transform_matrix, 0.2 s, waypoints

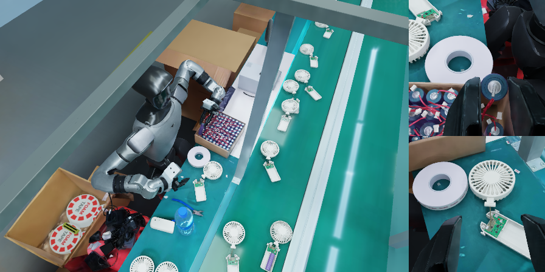R 161 -119 173, 30 78 -54, 92 -38 -3, 42. L 102 167 141, -9 -86 -51, -100 9 3, 18. Camera 433 -469 1128, -25 49 -84, 89 45 0
right matrix: 0.232 0.924 0.305 0.161 0.491 -0.382 0.783 -0.119 0.840 -0.032 -0.542 0.173; gripper: 0.042
left matrix: -0.022 -0.996 -0.092 0.102 -0.506 0.090 -0.858 0.167 0.862 0.028 -0.505 0.141; gripper: 0.018

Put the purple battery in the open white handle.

right matrix: 0.213 0.940 0.267 0.161 0.495 -0.340 0.800 -0.105 0.843 -0.038 -0.537 0.170
left matrix: -0.034 -0.996 -0.083 0.110 -0.458 0.090 -0.884 0.160 0.888 0.008 -0.459 0.157; gripper: 0.000
